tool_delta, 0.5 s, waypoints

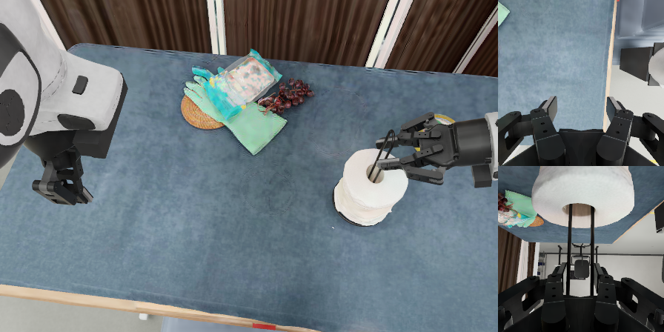R 246 604 362, -90 42 10, -11 0 -99, 32. L -217 475 254, 0 100 0, -10 0 -99, 60. Camera 844, 0 87 49, 100 0 0

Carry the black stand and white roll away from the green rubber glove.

R515497499499500500468 L500500500500500500500
